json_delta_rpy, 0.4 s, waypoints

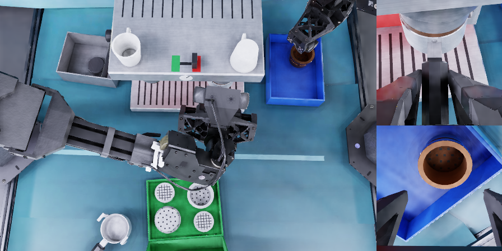R 234 -271 100, -1 -2 -100, 68 -73 1, 65. L 76 -54 114, 81 -10 -57, -12 -99 1, 21. Camera -173 -2 801, 27 1 -96, 2 -100 -1

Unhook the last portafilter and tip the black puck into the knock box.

{"right": {"position": {"x": 0.0, "y": -0.3, "z": 0.0}, "rotation": {"roll": 0.0, "pitch": 0.0, "yaw": 0.1}, "grip": 0.95}, "left": {"position": {"x": 1.0, "y": 12.0, "z": 0.7}, "rotation": {"roll": -0.2, "pitch": -0.3, "yaw": -11.6}, "grip": 0.00}}
